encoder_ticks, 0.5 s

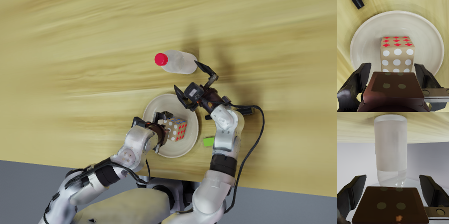R joints -38 -53 59 47 76 -21 48, 396 -181 96, 70 69 -17, -70 72 2, 81. L joints -112 -25 -131 51 104 -39 64, 256 -94 67, 6 13 -99, -94 35 -1, 74. Camera 345 -513 785, -5 50 -87, -6 -87 -49
1620,1450,2719,2584,2917,1806,2598,81,777,1768,558,2627,3233,1605,2772,74

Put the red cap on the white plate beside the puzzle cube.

1619,1450,2719,2583,2917,1806,2598,83,641,1811,552,2566,3151,1632,2822,74
